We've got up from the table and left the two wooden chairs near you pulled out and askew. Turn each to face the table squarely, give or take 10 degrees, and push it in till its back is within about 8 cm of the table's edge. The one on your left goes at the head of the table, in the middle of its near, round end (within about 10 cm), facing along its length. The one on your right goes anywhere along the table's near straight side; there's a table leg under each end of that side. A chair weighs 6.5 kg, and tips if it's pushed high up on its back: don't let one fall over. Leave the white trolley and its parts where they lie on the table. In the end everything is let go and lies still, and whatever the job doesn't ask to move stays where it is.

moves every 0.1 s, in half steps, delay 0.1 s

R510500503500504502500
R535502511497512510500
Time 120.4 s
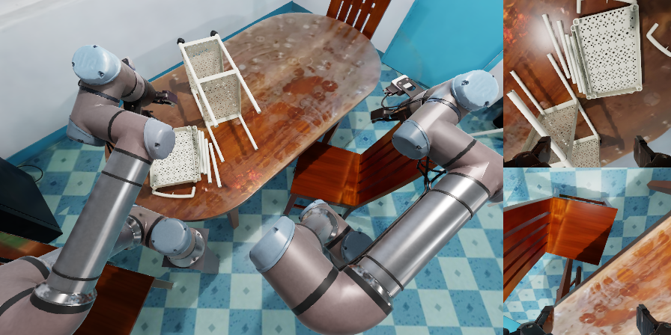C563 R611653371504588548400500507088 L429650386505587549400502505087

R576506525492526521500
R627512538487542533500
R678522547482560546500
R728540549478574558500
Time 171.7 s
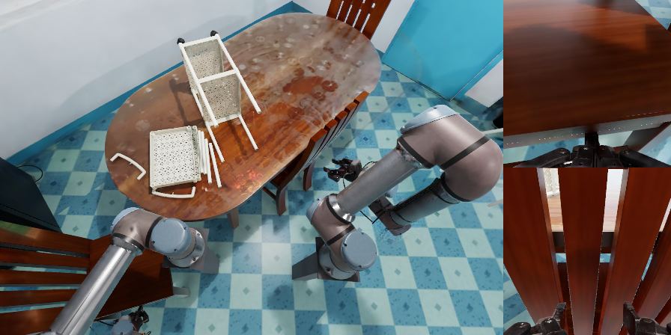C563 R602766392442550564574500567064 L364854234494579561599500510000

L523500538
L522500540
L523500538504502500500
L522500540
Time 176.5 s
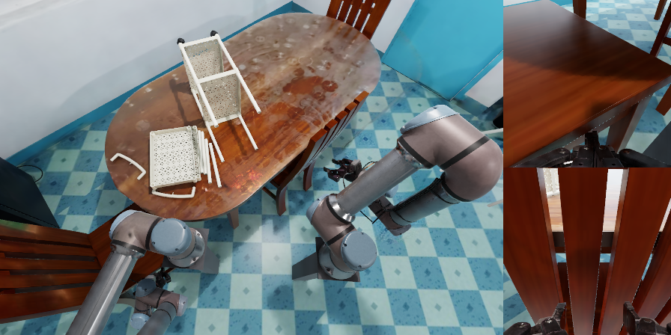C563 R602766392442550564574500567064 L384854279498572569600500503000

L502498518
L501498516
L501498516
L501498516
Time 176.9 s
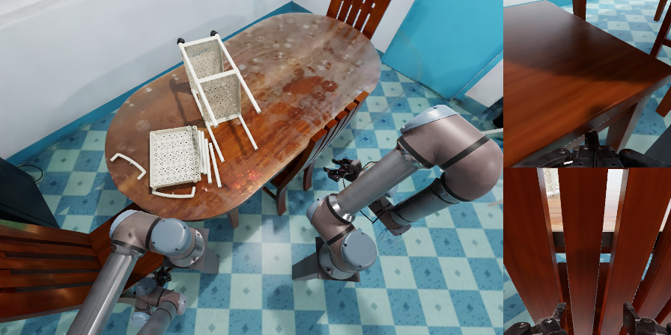C563 R602766392442550564574500567064 L385854280498572569600500503000

L501496514
L501496514
L501496514
L501496514
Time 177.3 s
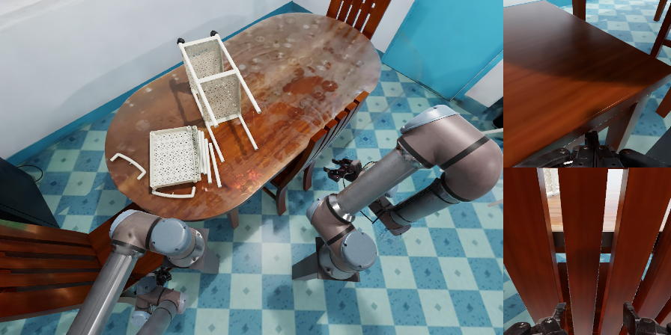C563 R602766392442550564574500567064 L385854281498572569600500503000

L502498516502502500500
L502498516
L501498514
L501498512
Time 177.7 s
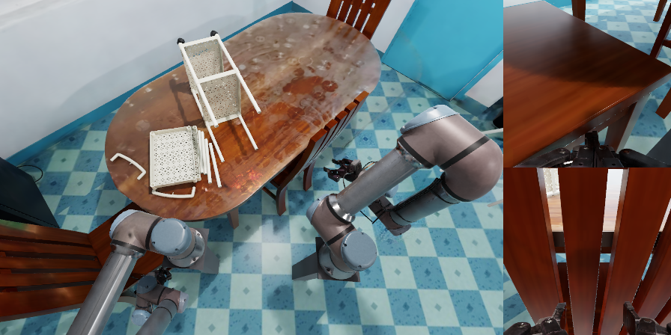C563 R602766392442550564574500567064 L385854282498572570600500503000

L501496510
L501496508
L499496506
L499496506
L499496506
L499496506
L499496506
L501496510
L502496516504502500500
L504494524
L505494531506504501500
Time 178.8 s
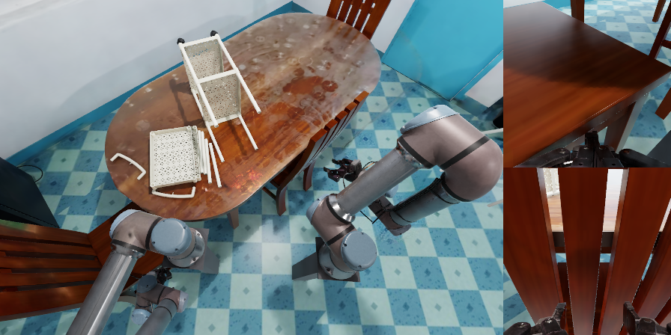C563 R602766392442550564574500567064 L385854283499571570600500502000

L507492537506506501500
L506492539506506501500
L506492541506506501500
L506492541506506501500
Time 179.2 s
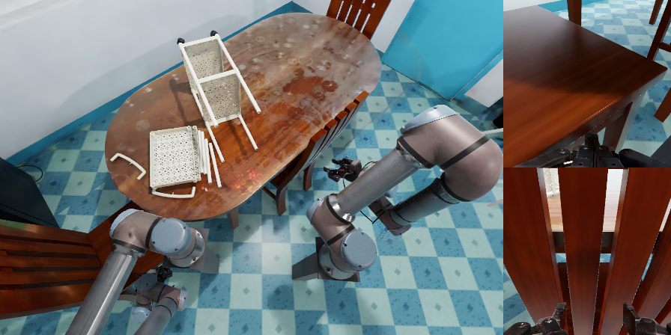C563 R602766392442550564574500567064 L386853286500570571600500500000

L506492543506506501500
L506492543506506501500
L506492543506506501500
L504492543506506501500
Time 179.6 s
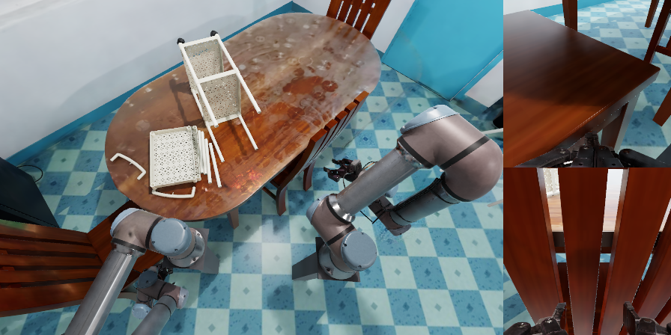C563 R602766392442550564574500567064 L387853291502569573600500497000

L504492541506506499500
L504492541506506499500
L504492541506506499500
L504492543506506499500
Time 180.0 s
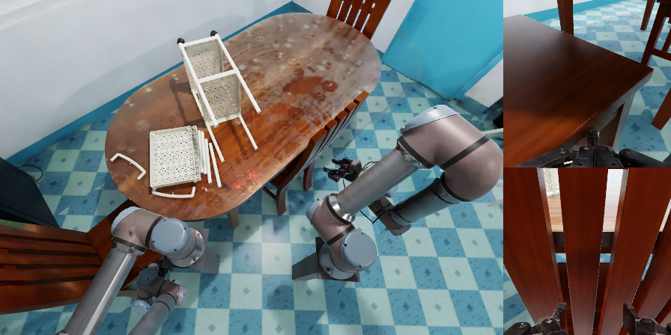C563 R602766392442550564574500567064 L387852295504567574600500494000

L504492543506506501500
L502492542506506501500
L502492542506506501500
L500494542504506500500
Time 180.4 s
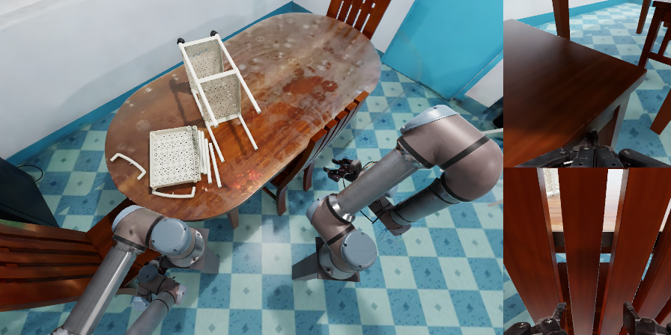C563 R602766392442550564574500567064 L388851300506566575600500492000

L500494542504506500500
L500496542504506500500
L500496540504506498500
L498496540506506499500
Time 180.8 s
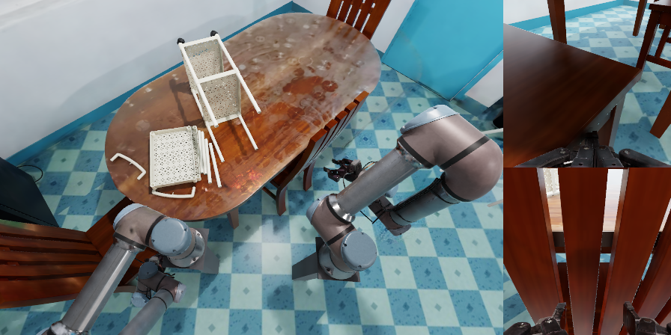C563 R602766392442550564574500567064 L388851304508565576599500489000

L498496540506504499500
L498498540506504499500
L496498538
L497498536
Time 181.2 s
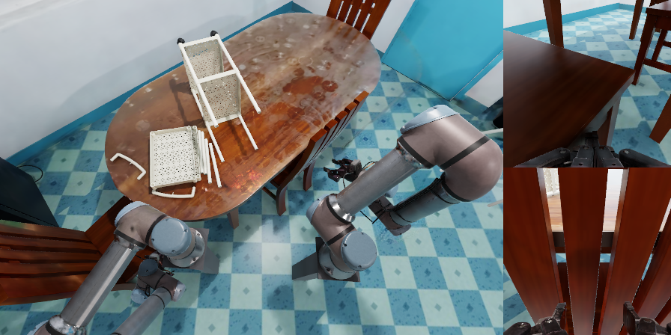C563 R602766392442550564574500567064 L388851309510563577599500487000

L497498530
L497498528
L497498528
L498498526502502500500
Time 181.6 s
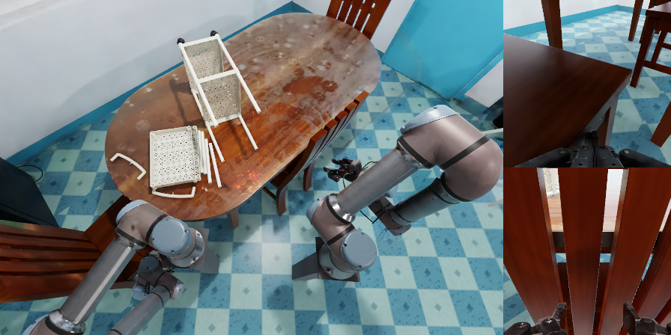C563 R602766392442550564574500567064 L388851312511563577599500486000

L496498526
L496498524
L496498522
L496498520
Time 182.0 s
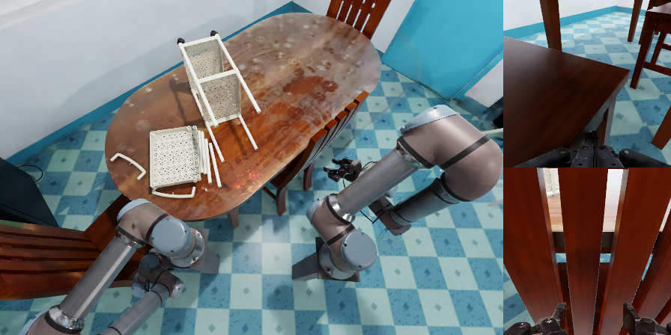C563 R602766392442550564574500567064 L387851315511562578599500485000

L497498516
L497498516
L497498514
L497498514
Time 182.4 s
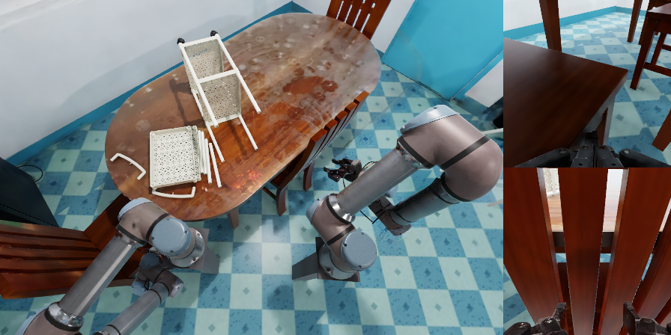C563 R602766392442550564574500567064 L387851316512562578599500485000

L497498514
L497498512
L499498512
L499498512502500500500
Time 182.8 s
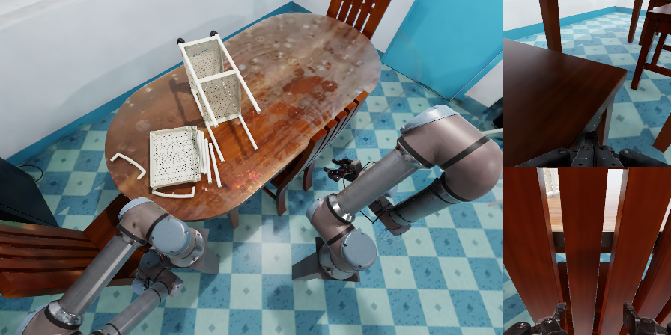C563 R602766392442550564574500567064 L387851318512562578599500485000

L499498512
L499498512
L497498512
L497498512
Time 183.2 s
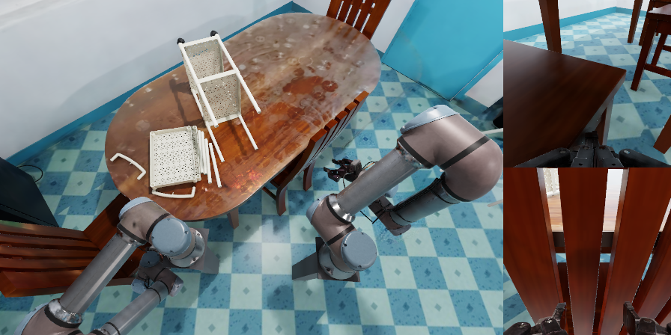C563 R602766392442550564574500567064 L387851319512562578599500485000

L497498512
L497498510
L497498508
L497498506
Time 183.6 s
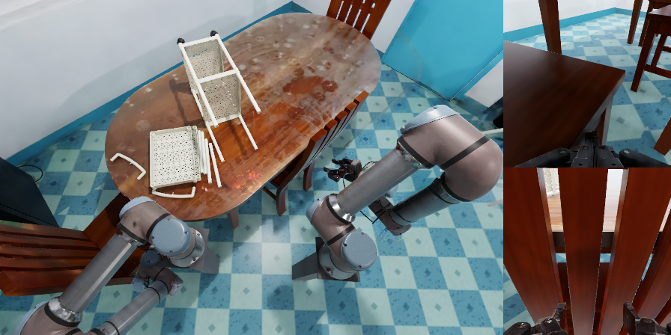C563 R602766392442550564574500567064 L387851320512561578599500485000

L498498504
L498498504
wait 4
L497496490502498500500
L496496480502496500500
L495494467502494500500
L494494455500492500500
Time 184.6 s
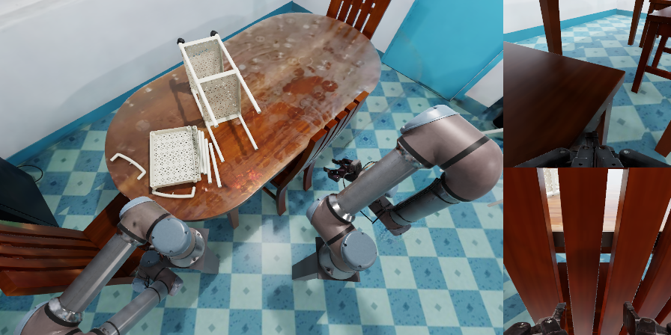C563 R602766392442550564574500567064 L387850319511561579599500486000

L494494457500494500500
L492492455500492500500
L490490455500492500500
L488490455498492500500
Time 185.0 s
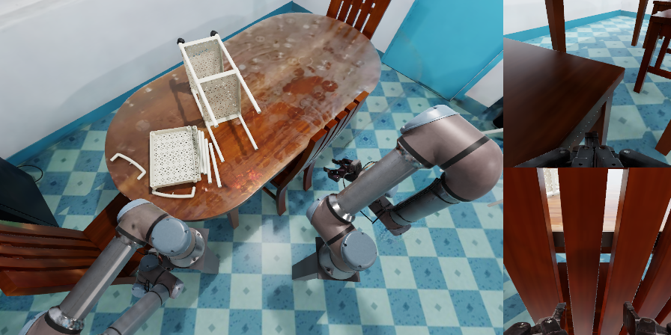C563 R602766392442550564574500567064 L386849314509560579599500489000

L486490453498492500500
L484488452498492500500
L484488452500492500500
L486490457500492500500
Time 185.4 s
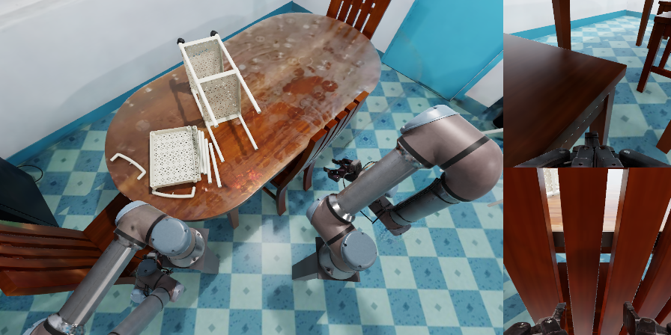C563 R602766392442550564574500567064 L384848309506561579600500493000

L486490457500492500500
L484488456500492500500
L482488454500492500500
L480488452498492500500
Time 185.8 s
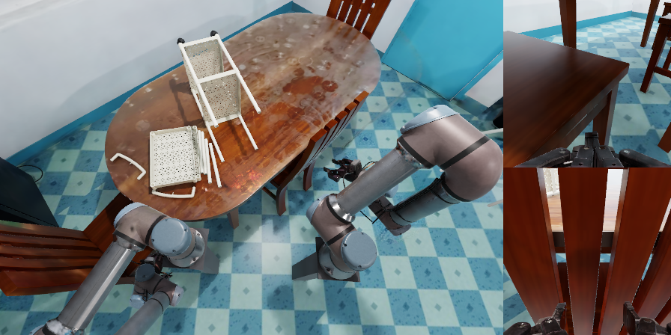C563 R602766392442550564574500567064 L383847304503560580600500496000

L480488452498492500500
L480488452498492500500
L480486452500490498500
L480486456500492498500
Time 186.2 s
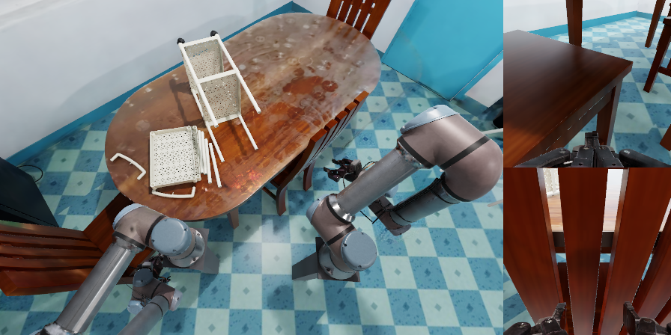C563 R602766392442550564574500567064 L381845298501561579600499499000

L480486456500492498540
L480486456500492500540
L480486454500492500540
L480486454500492500540
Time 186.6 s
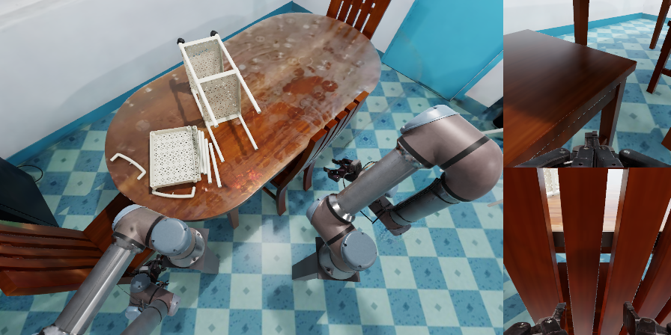C563 R602766392442550564574500567064 L378844293499560580600499503009

L480486452500492500540
L480486452500492500539
L480486452500492500525
L482488458500492500523
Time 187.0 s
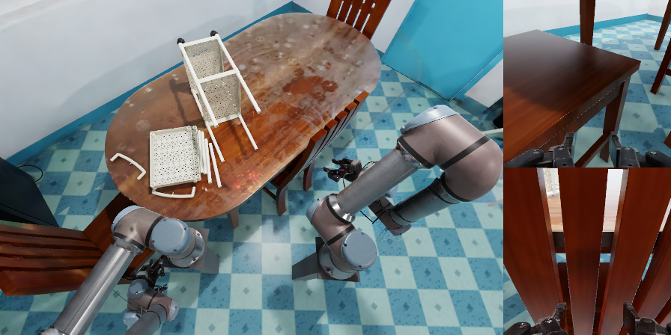C563 R602766392442550564574500567064 L377842289497560580600499505043

L482486458500494500518
L482486458500494498507
L482486456
L480484454500494498500
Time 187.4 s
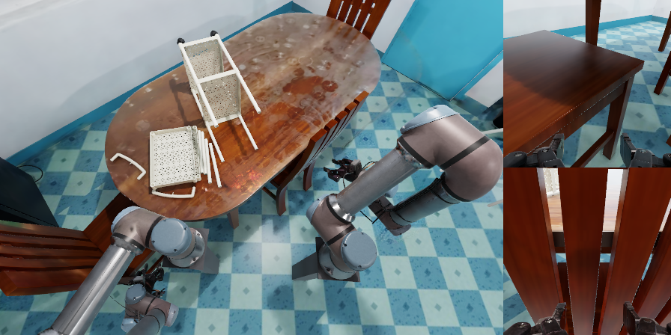C563 R602766392442550564574500567064 L375841284495560580600498508063

L480484454
L480484454500494500500
L480484454
L484486458
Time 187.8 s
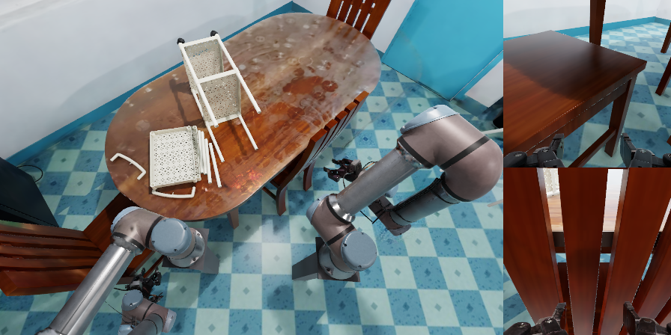C563 R602766392442550564574500567064 L372839278493560580599498510063

L484486458500496500500
L484486458
L482484456
L482484454500496500500
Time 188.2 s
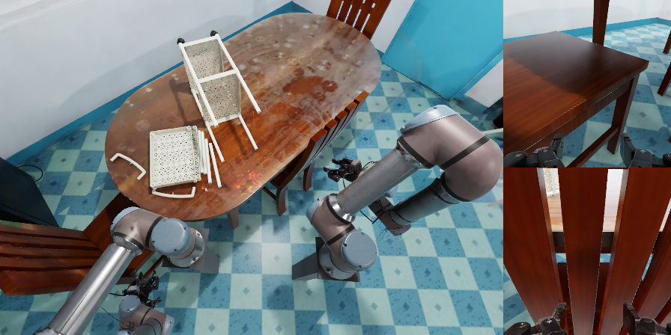C563 R602766392442550564574500567064 L370837273492559580599498512063

L480482454
L480482454
L480482454502498498500
L482484458
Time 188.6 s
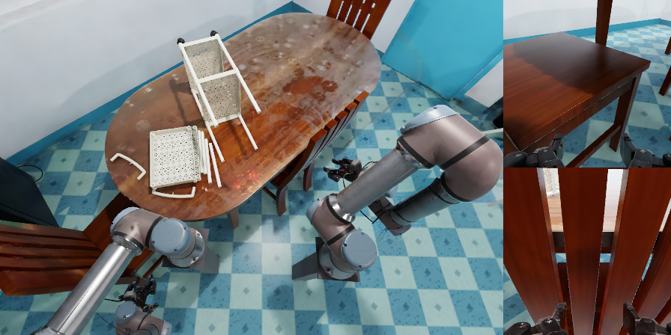C563 R602766392442550564574500567064 L369836269491559580599498513063

L482484458
L480484458
L480482458
L478482458
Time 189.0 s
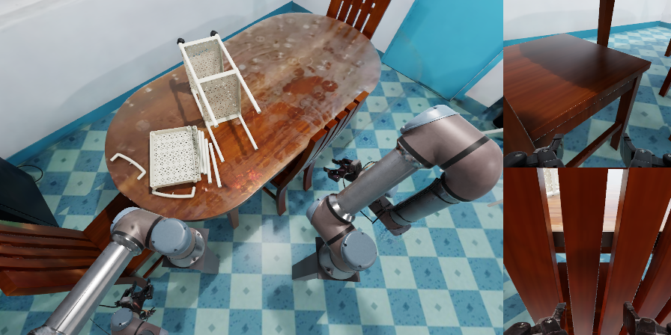C563 R602766392442550564574500567064 L367834264491559581599497513063

L478482458500502500500
L478480458
L476480458
L478482460502502500500
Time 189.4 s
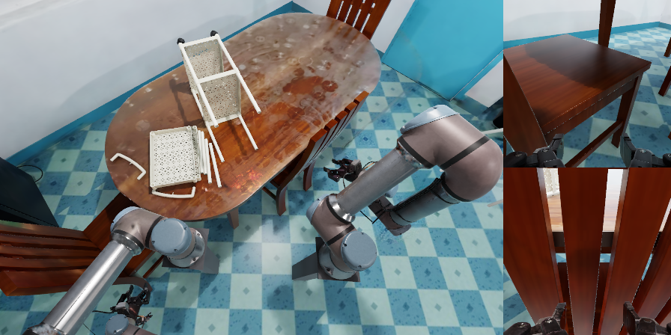C563 R602766392442550564574500567064 L364832258492558581599497513063

L475480462
L471480463502504500500
L469480465
L467478465502506500500
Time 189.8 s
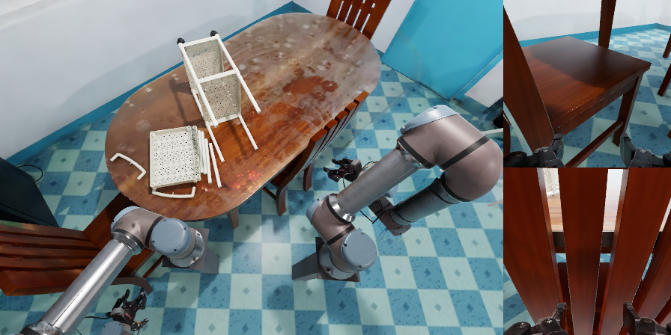C563 R602766392442550564574500567064 L361830254493557582599496512063

L467478465502508500500
L465478465500508500500
L465478467500508500500
L467480467500506500500
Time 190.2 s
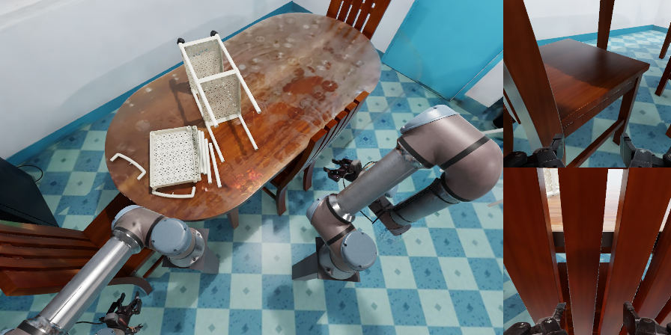C563 R602766392442550564574500567064 L357827250495557582600496509063

L465480471500506500500
L464478475500508500500
L460478478502508500500
L458476480502508500500
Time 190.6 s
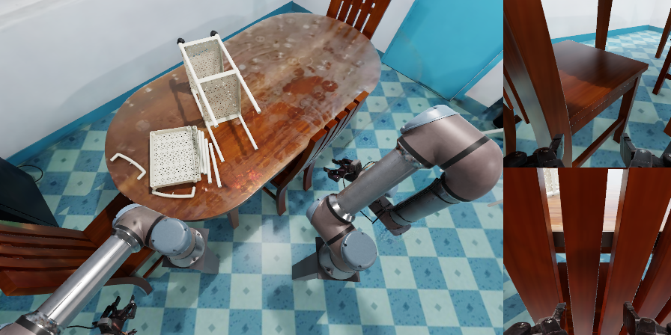C563 R602766392442550564574500567064 L354825246498556582600496506063

L458476480502508500500
L458476480500510500500
L458476480500510500500
L457478482500510500500
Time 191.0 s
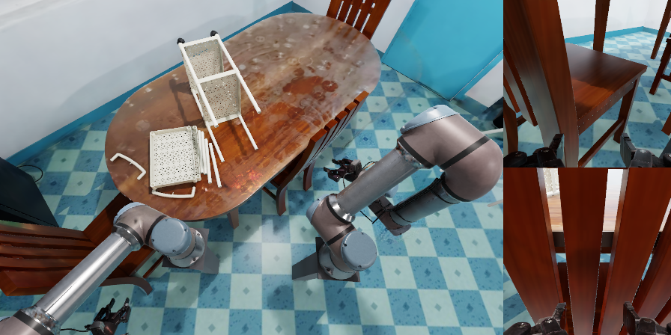C563 R602766392442550564574500567064 L349823244501556583600496502063

L457478484500510500500
L457478488500510500500
L455476490500510502500
L455476492500510502500
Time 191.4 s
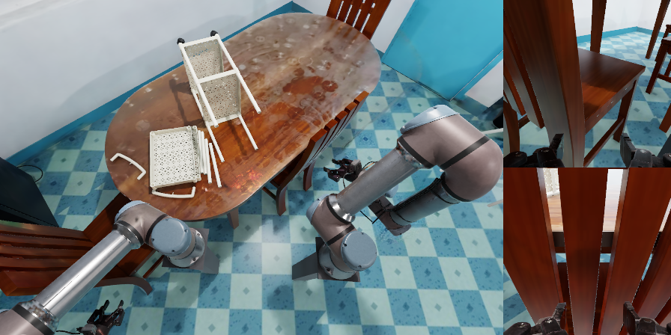C563 R602766392442550564574500567064 L345821242504555583600496498063

L454476494500510502500
L452476494500510500500
L452476496500510500500
L454476496500510500500
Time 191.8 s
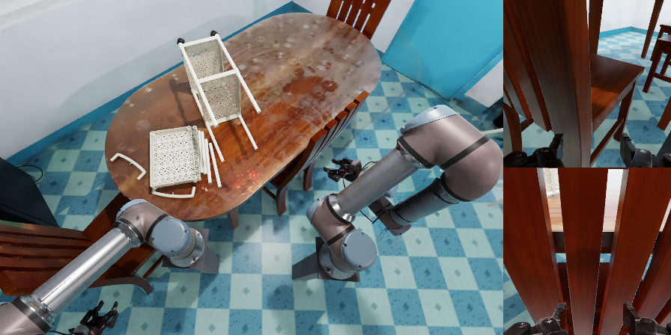C563 R602766392442550564574500567064 L339818242507555583600496494063

L454476498500510500500
L456476500500510500500
L454474502500510502500
L453474504500510502500
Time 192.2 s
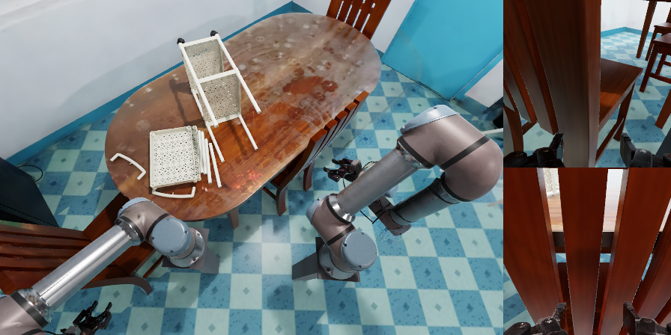C563 R602766392442550564574500567064 L334816241510555583599496490063

L453474506500510502500
L453474506500510502500
L453474506500510500500
L455476506500508500500
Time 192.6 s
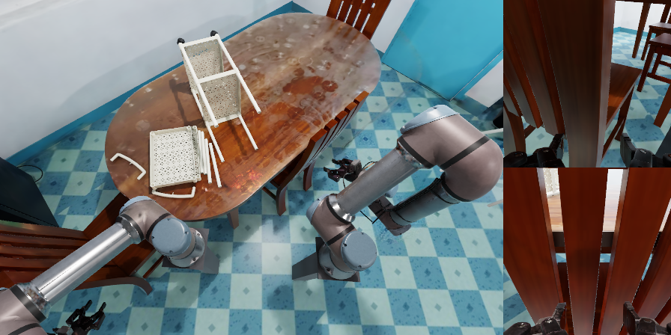C563 R602766392442550564574500567064 L328812242514555582599497485063

L455476508500508500500
L457476510500508500500
L457476512500510500500
L457476512500510502500
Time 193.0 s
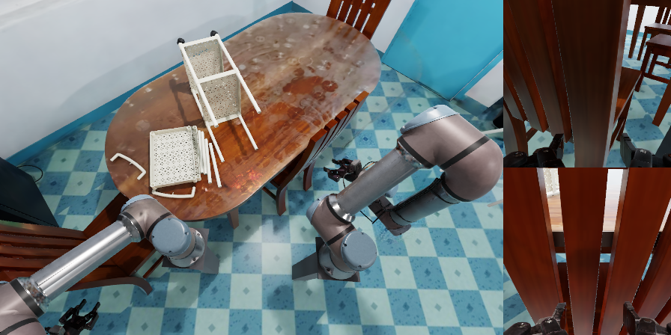C563 R602766392442550564574500567064 L323810243517555582598497482063

L455476514500510502500
L455476514500510502500
L455474514500510502500
L457476514500510500500
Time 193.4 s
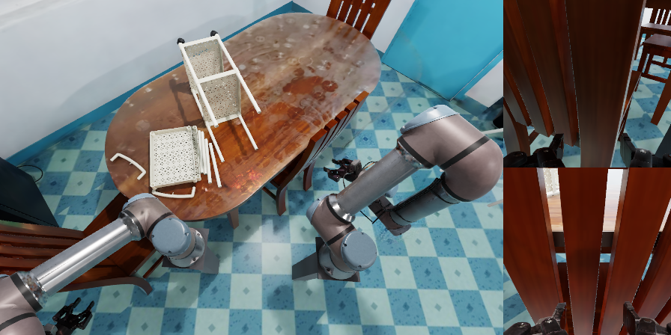C563 R602766392442550564574500567064 L318807244520555581597497478063

L458476516500510500500
L460476518500510500500
L460478520500510500500
L462478523500508500500
